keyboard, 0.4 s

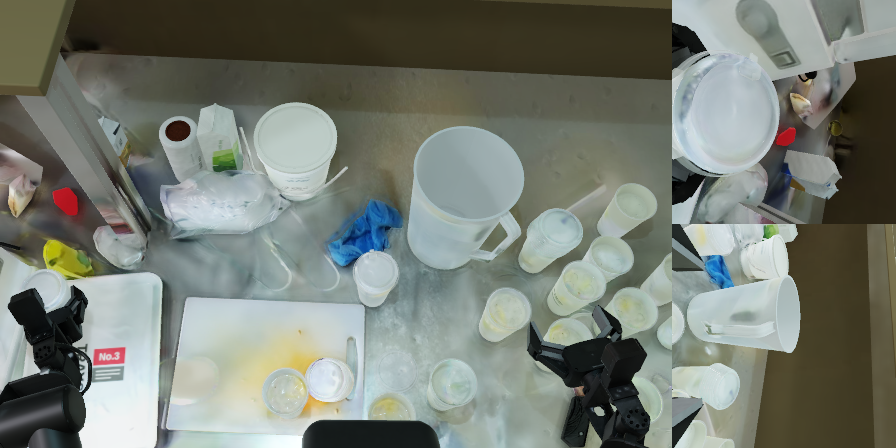R 383 975 319, -22 26 94, 97 -1 23, 107. L -538 1169 400, -37 50 78, 90 0 43, 77. Camera 1268, 1 90 44, 100 -1 0

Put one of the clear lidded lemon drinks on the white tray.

L> d2 f1 x41
